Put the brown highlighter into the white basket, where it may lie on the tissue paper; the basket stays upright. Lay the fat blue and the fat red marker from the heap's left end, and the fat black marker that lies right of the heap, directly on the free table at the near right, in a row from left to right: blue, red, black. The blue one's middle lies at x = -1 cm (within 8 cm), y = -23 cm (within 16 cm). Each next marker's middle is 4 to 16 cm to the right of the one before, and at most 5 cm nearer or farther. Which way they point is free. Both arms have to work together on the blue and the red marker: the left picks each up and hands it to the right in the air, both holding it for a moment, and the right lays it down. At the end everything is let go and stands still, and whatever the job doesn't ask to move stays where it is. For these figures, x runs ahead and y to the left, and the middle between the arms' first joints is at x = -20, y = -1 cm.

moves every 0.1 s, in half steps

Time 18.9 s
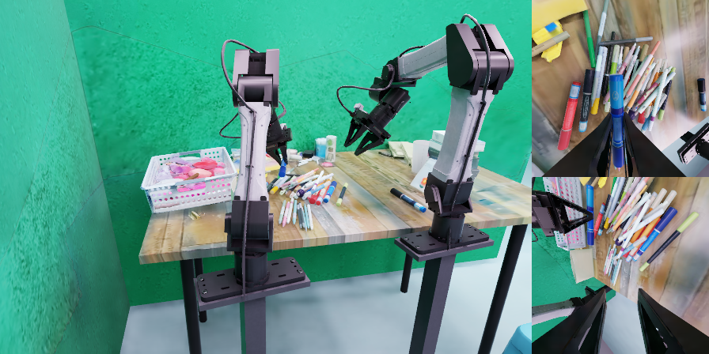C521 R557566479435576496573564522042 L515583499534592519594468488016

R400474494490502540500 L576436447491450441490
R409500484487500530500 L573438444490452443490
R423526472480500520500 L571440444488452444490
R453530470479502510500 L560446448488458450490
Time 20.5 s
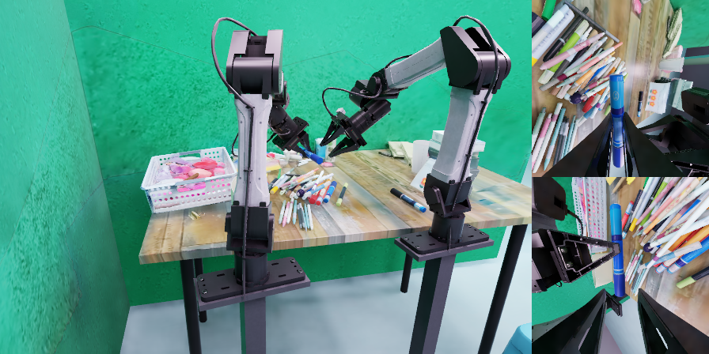C521 R541567477423564493562577517042 L530573489559575532571434524016

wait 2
R479512497
R459524493
R451534487
R457542490492506494500
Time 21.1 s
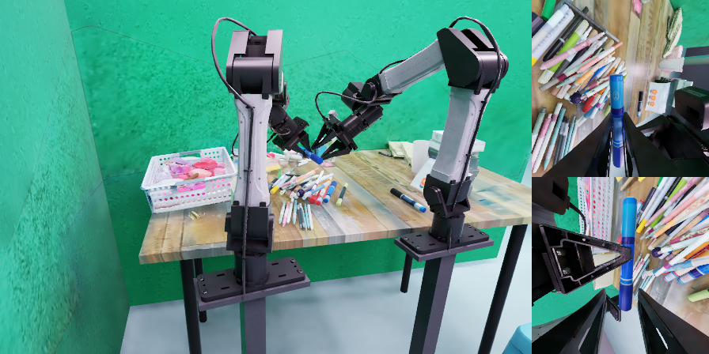C521 R534569476421561493559578523042 L530573489559575532571434524016

R478532496492508491500
R493520498492510491500
R503510503495508494500
R503506503498506494500
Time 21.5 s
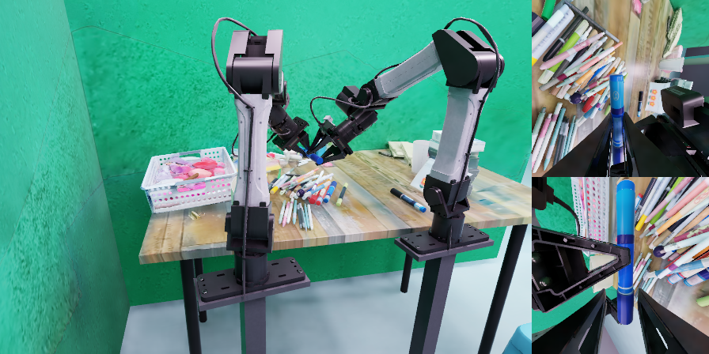C521 R532572476422562492560577520042 L530573489559575532571434524016

R503506503498506494500
R501506504499504496490
R501504504499504496490
R501502502500502497495
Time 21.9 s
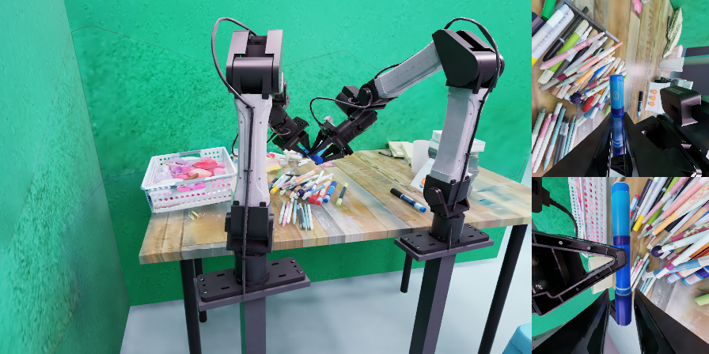C521 R532573476423564493562576518033 L530573489559575532571434524016

hold
hold
hold
R500498500500500500467
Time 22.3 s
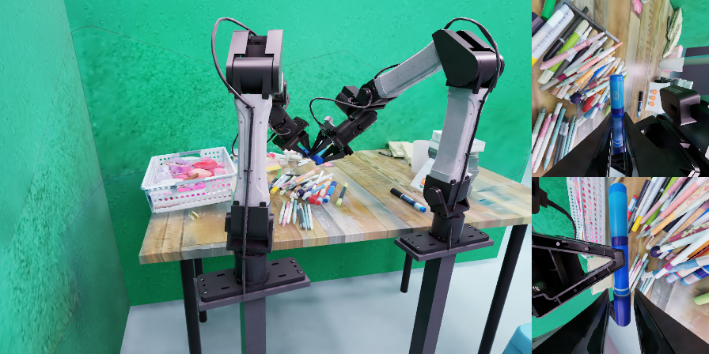C521 R532573476424564494563576518025 L530573489559575532571434524016

R500498500500500500467
R499498498498500501485
R499498498498500501485
R499498498498500501485
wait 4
L498500501500500500517
L497498500500500500517
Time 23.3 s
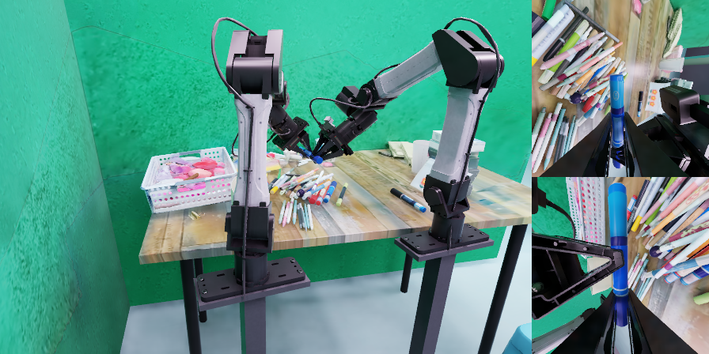C521 R532573476424565494563576517016 L530573489558575532571434524024

L477478491500504503514
L454456484500506506500
R525522505503498495490 L437458504507520518500
R551546514506500489490 L427468532516534528500
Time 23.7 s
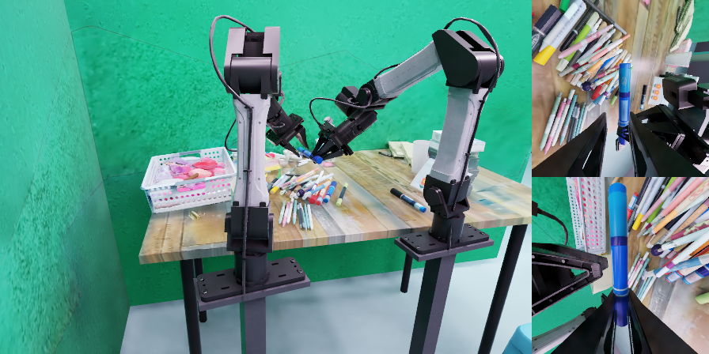C521 R533574476424564493563576517016 L525568484556579525575439525032

R582558497512500468490 L429496546517544538500
R602558477516502452490 L429532549512550545500
R607544468527500440490 L426550546508552549500
R612530474536500437490 L422548547509552550500
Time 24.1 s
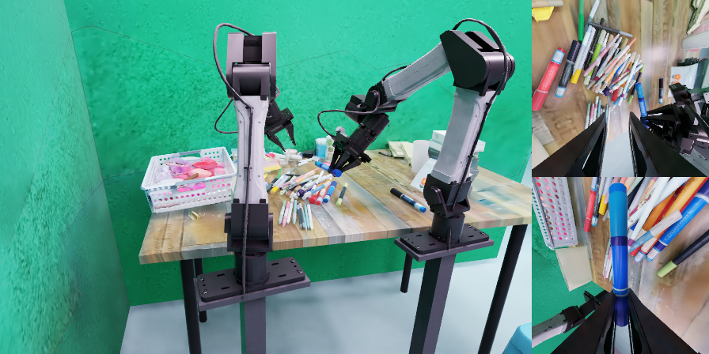C521 R547581469440580494578560518016 L516568489545588516589454504032

R614532475536500432490 L419544550511552552500
R617538470533500429490 L416544547508552552500
R618544469531502426490 L413548544505552551500
R623546470531504426490 L412550542503550553500
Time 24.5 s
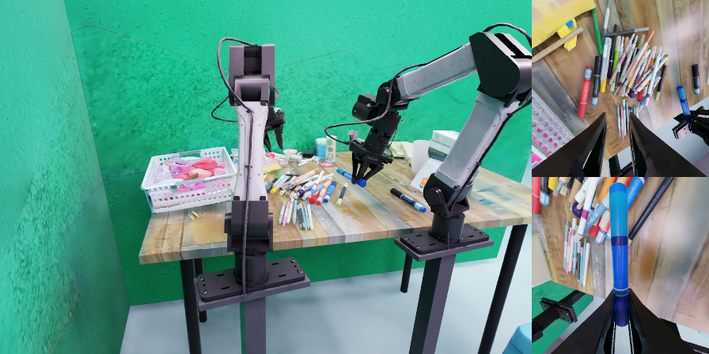C521 R562586461469595505592529525016 L506571494526596511595477479032

R606570482527504437490 L417572538496548551500
R590592491524506448490 L420594533489544552500
R564586500517506461490 L437608523483534541500
R544568504512506474490 L452608512478522532500
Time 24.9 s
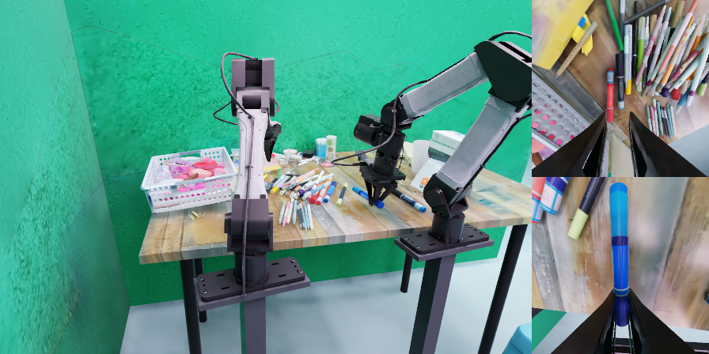C521 R573600457490599512596507527016 L498583499507600504592496461032

R528546510510504484490 L468574506483514520500
R522538504505504488490 L478544506492508512500
R518522503505502490490 L484524506495504507500
R517512504503502492490 L488520505497504505500
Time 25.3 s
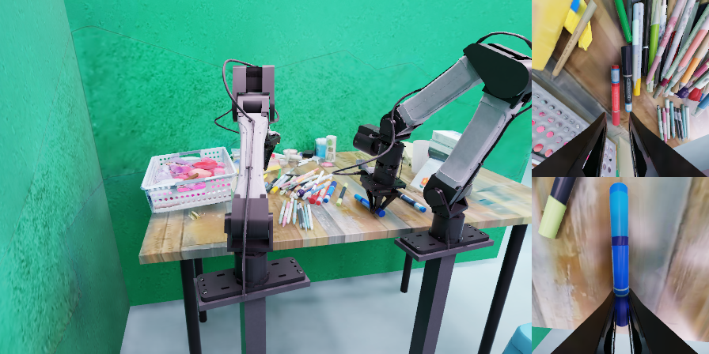C521 R574605457493599513597504526016 L496588499502600500591498458032

R514504507505502493490 L491520505495502504500
R514504507505502493490 L490520504495502504500
R512504508505502493490 L493520504
R512504508505502493490 L496518501
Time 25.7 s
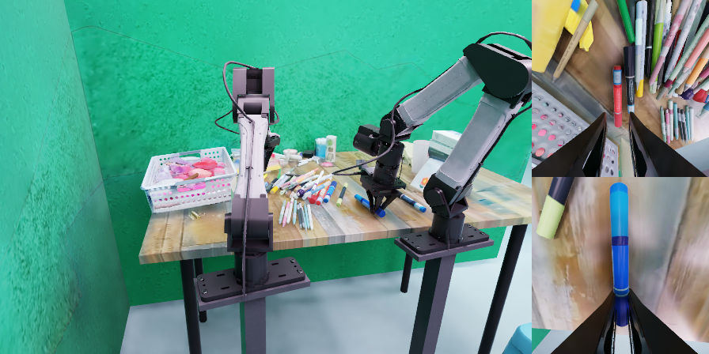C521 R574605458494599514597503526016 L495589500500600499590499457032

R512502505505502493490 L497510500
R510502502503502495490
R505500503
hold
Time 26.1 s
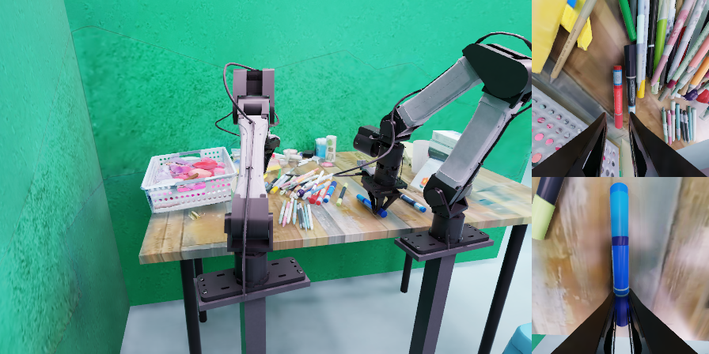C521 R576606458496599516597500525016 L495590500500600498590500456032

hold
hold
hold
R499498498498500501518 L498522494500500500492
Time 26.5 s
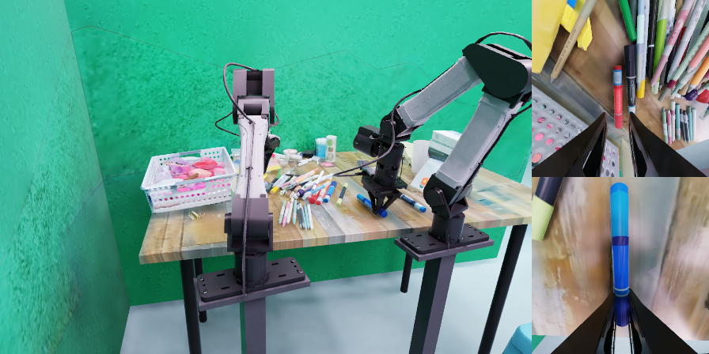C521 R576606458497599516597499525017 L495590500500600499590500456030

R499498498500500500518 L495546488500502500492
R499468496500498500515 L494564481
R500440494 L494554481
R491412505504498505500 L495532491
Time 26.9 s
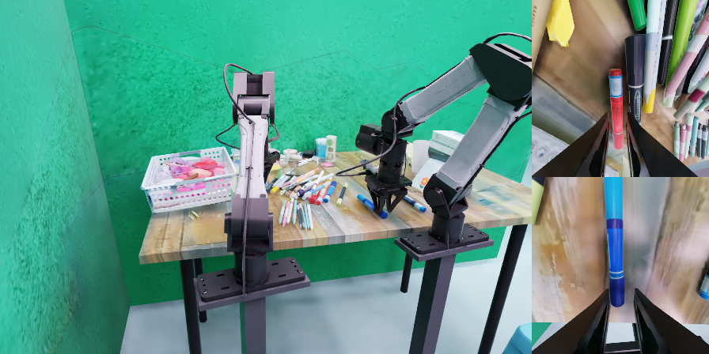C521 R578602455499599512597498525033 L495602499500600497589499455025

R481398521509498508500 L495522491
R482426519508498506500 L495518497
R485458516508498506500 L496520501
R489480509 L494514500
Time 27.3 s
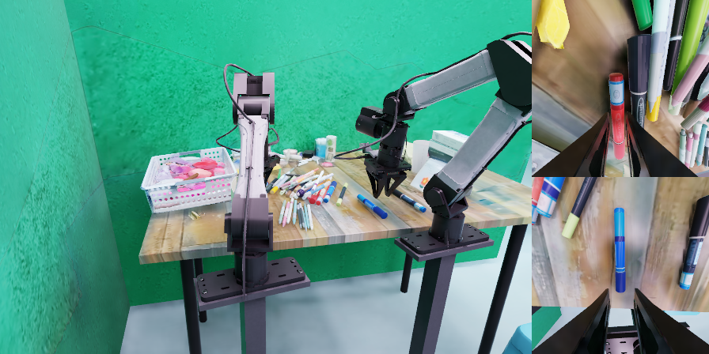C521 R577593457497599515597499525033 L495605500500600499589500455025

R492482507 L495514497
R492484507 L493514495
R492484507 L495512497
R492486507 L495512497
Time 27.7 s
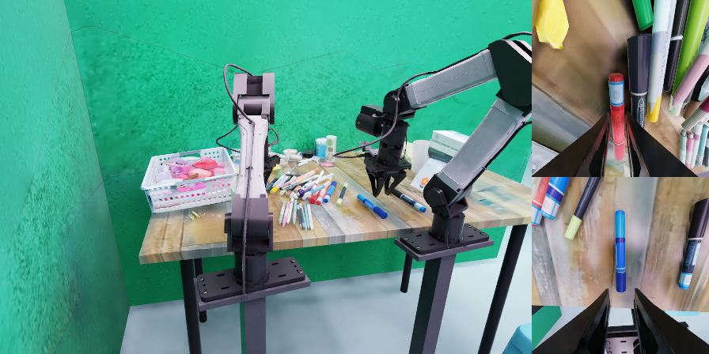C521 R576592458497599516597499525033 L495605500500600499589500455025

R494490505 L495512497
R497494503 L495510497
L495508494
L498506494
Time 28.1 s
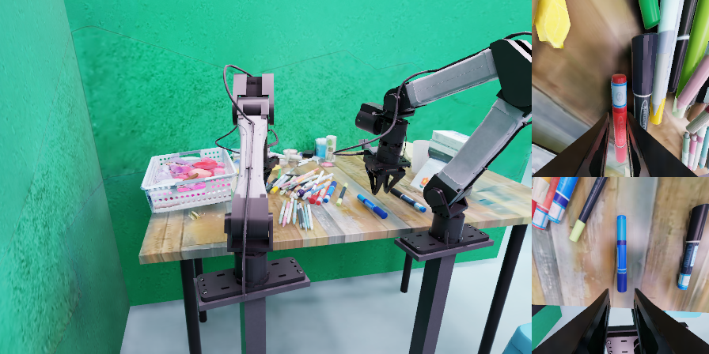C521 R576591458496599517597500525033 L494606500500600499590500455025

L499506493
L500502494
L500502497
hold
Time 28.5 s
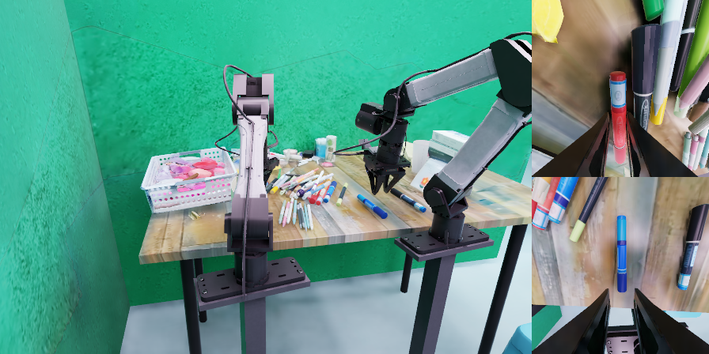C521 R576590458496599517597500525033 L494606499500600498590499455025

hold
hold
L500498500502500499476
L500498500502500499476
L500498500500500500486
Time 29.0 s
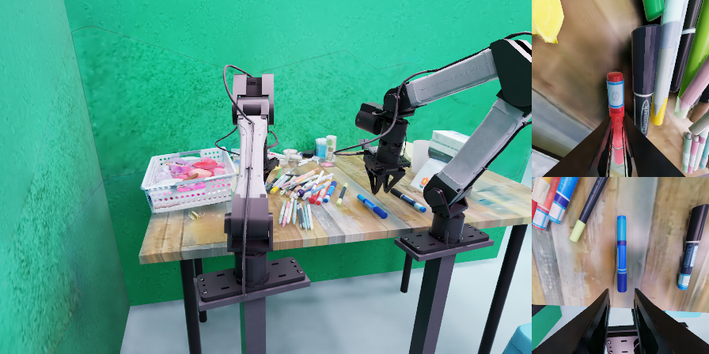C521 R576590458496599517597500525033 L494607499500600498590499455015

L500498500500500500486
L500498500500500500486
R484486509495500512500 L500484506
R470470518491500523500 L501470513
R457458527488498535500 L502448517
R450456528484496543500 L501438523
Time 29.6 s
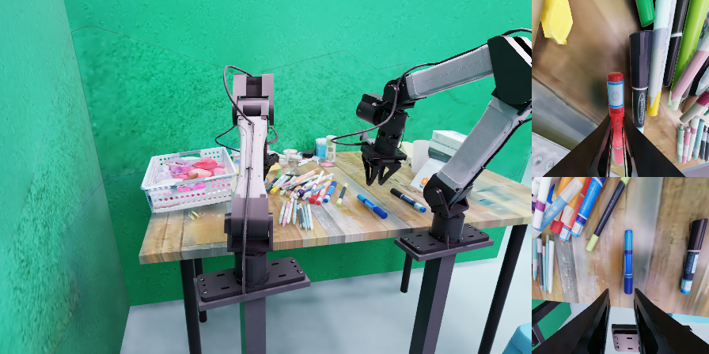C521 R572585463486598515597510524033 L494602499500600496590499455015

R446456526483492547505 L522426510511484491490
R442454524481492548505 L543420497513470481490
R439452524482490550500 L565414483513456470490
R439450524482492550500 L585398479516448460490
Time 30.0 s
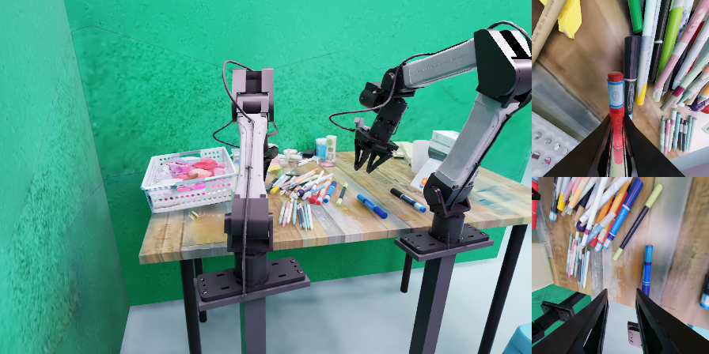C521 R564577468464593508591533524037 L497596497506600498594494468015

R439448524484492551500 L596398483515448450490
R440446526484492551500 L605410480510450441490
R440444526482492553505 L605424478503454436490
R440442528482494553505 L604428476498458433490
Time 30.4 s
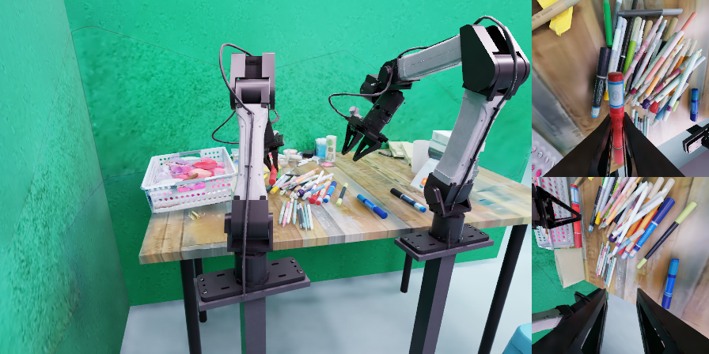C521 R556569474444583501581555522041 L508588494529596507596472491015

R430452526482494553500 L605426478498460430490
R420462524484494551500 L605422478498462428490
R420488514486496542500 L605418475495464427490
R422508502485498529500 L603416472494466429490
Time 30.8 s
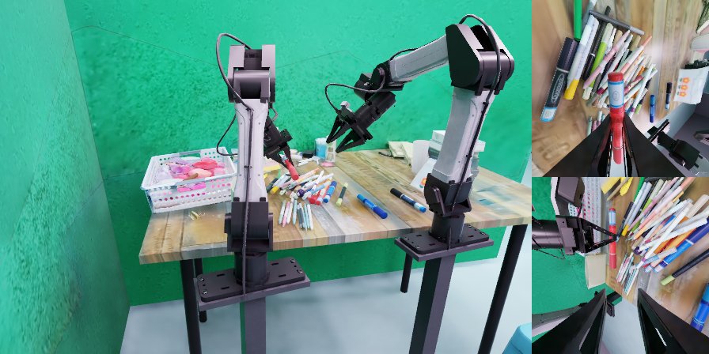C521 R544564480427568498566571524042 L520583492554583516583444509015

R447514488483500517500 L593422473492472436490
R477524480480502507500 L581426472490476443490
R496526483481502503500 L558438479492484460490
R498524486487500503500 L541446480492492472490
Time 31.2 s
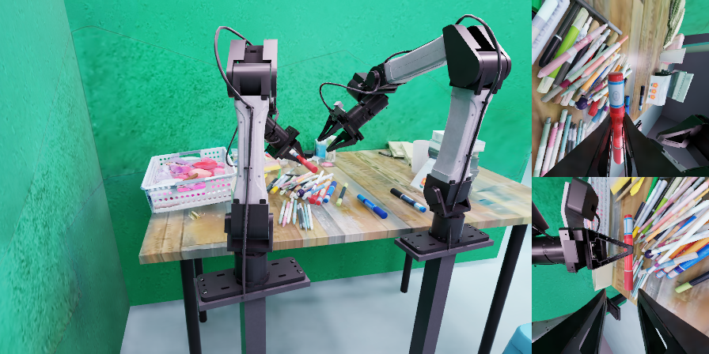C521 R540564480424565497563574521042 L528579490568570522567428521015

R498522486489500502500 L529452488497498481490
R498522486489498502500 L525456492502502487490
R498518489491498502500 L522456494504502489490
R499510493494498502500 L522456494505504490490
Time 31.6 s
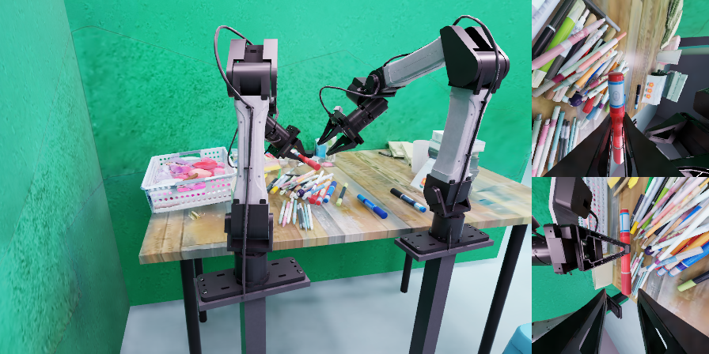C521 R539566478424565494563576518042 L529577489570568522564426523015

R499504496 L517462496506504492490
L511474498503502495490
L506488500
L503496503
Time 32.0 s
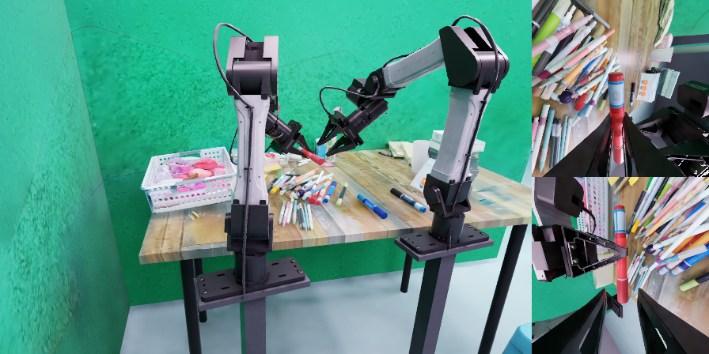C521 R539566478423564493562576518042 L531573488573565522561424521015

hold
L500498503
L498498504
L498498504
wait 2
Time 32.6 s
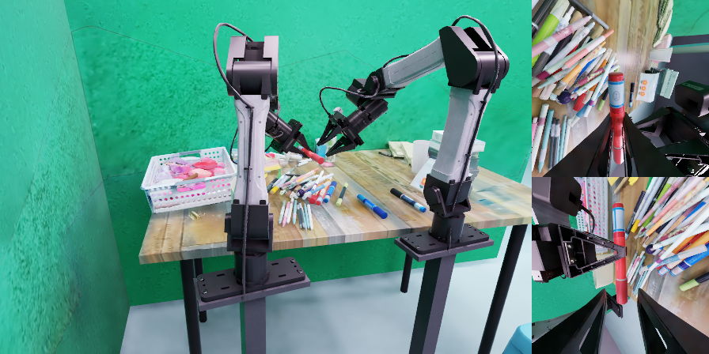C521 R539566478423564493562576518042 L531573489573565522561424521015

hold
hold
R483514496
R468526491
R460536484
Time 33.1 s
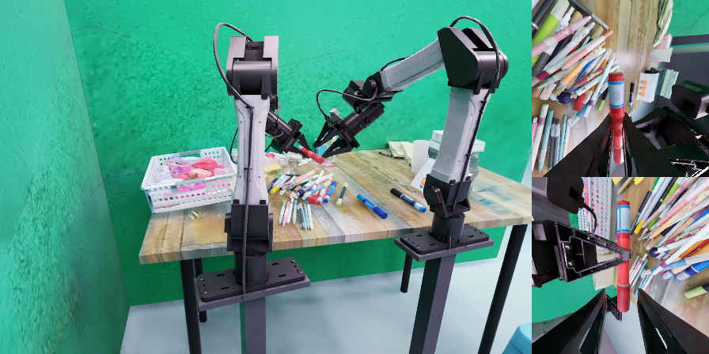C521 R535568477422562493560577521042 L531573489573565522561424521015

R464538489493504495500
R480528496495506494500
R493516501495508494500
R500506503498506494500
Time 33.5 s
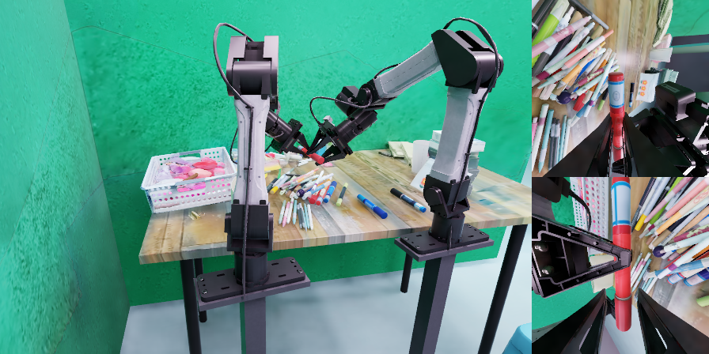C521 R532572476423563492561577519042 L531573489573565522561424521015

R501502504499504496500
hold
R500502503500504497491
R500500503500502497491
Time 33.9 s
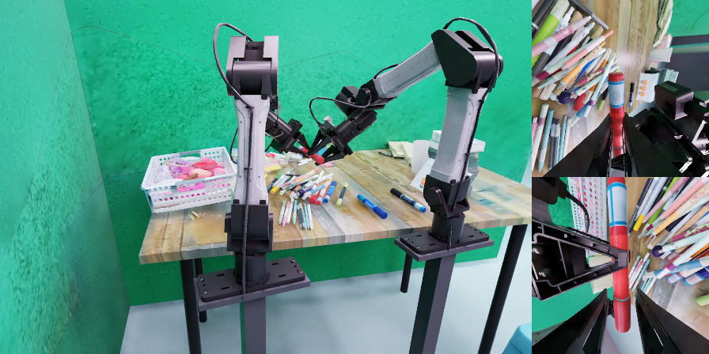C521 R532573476423564493562577518036 L531573489573565522561424521015

R500500503502502499495
R500498503
hold
hold
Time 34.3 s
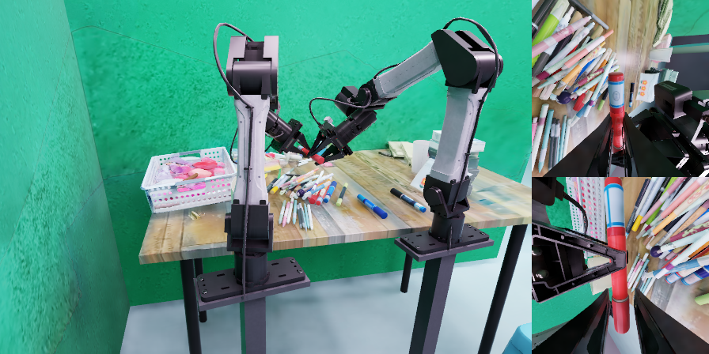C521 R532573476424564493563576517034 L531573489573565522561424521015

R500496500501500502467
R500496500501500502467
R500498500500500500485
R500498500500500500485
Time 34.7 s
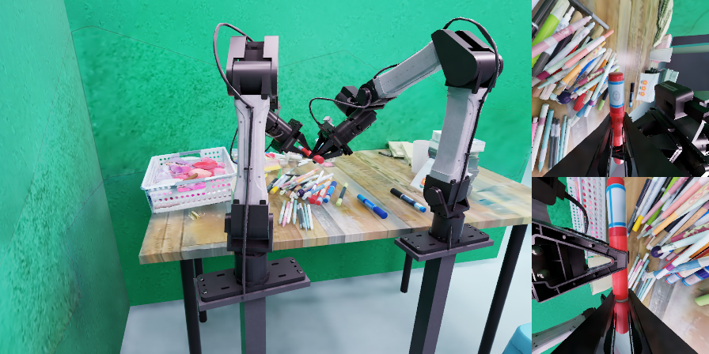C521 R532573476424564493562576518016 L531573489573565522561424521015

R500498500500500500485
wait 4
L500500500500500500518
L499500498500500500518
L477478491500500500514
L454456484
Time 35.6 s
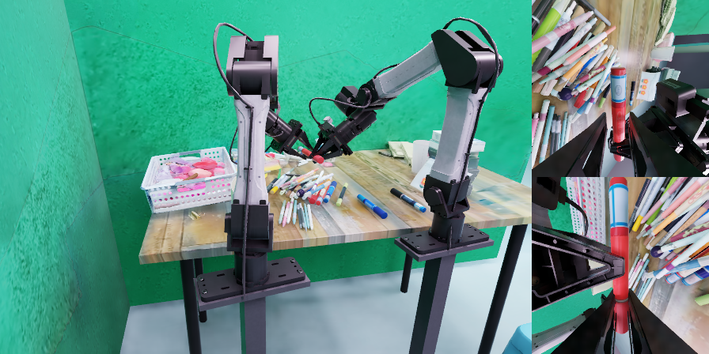C521 R532573476424564493563576517016 L530573487572566519562425524032

R531518505502500496490 L430422484506502500500
R560538509503500492490 L419392486514502498500
R601548497510500472490 L433386490520504496500
R626550483517498456490 L450392491523506496500
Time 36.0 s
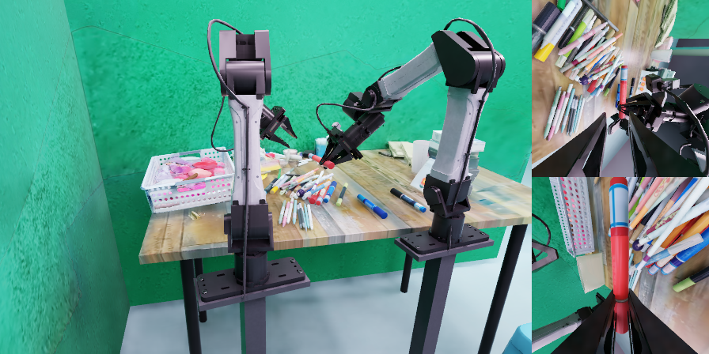C521 R542578475430571492570570514016 L517561484571568518562427528032

R636538477529496445490 L475424493520506496500
R642536483534496439490 L490452495516506497500
R647542481530496434490 L500470494510504496500
R653548481528498431490 L499474496509502495500
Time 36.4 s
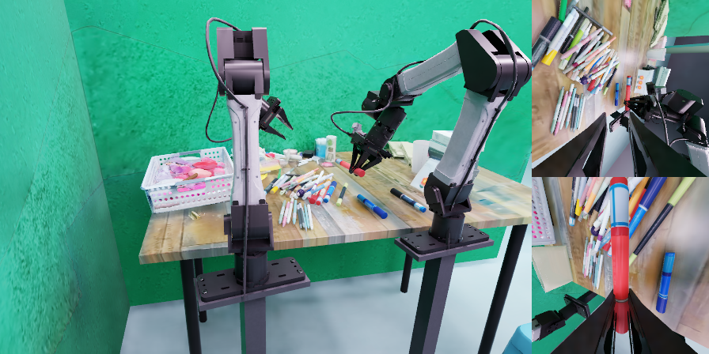C521 R563582470454589503587545521016 L515556484572567520563426523032

R656552478525498428490 L499476496509500495500
R659556476524498427490 L499478496507500496500
R635578478519498436490 L499480496507500496500
R612600482514498446490 L500486497
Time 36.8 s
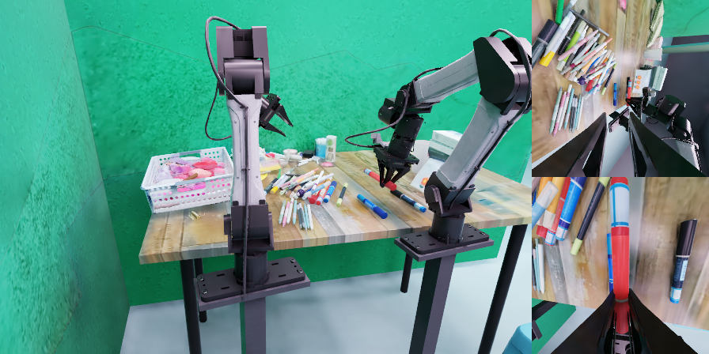C521 R583591466483598514596513524016 L515554484573565522562424521032

R575594488505498464490 L500494497
R549578489500498476490
R529556494498498486490 L500506497
R519546491496498490490 L500508497
